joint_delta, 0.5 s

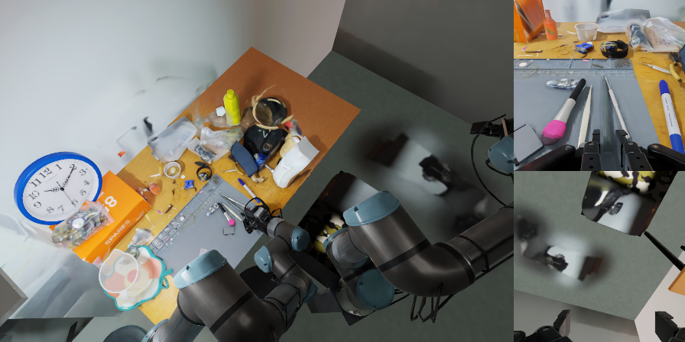R joints 2 -95 93 -106 -70 -41, 241 -821 413, 35 -28 -89, 68 73 4, 88. L joints 16 -57 117 -137 -38 74, 463 -71 16, 72 34 -60, 43 -90 0, 20. Camera 95 60 1266, 38 -19 -91, -44 -90 0

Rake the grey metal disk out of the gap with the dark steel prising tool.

L500502500499501500480
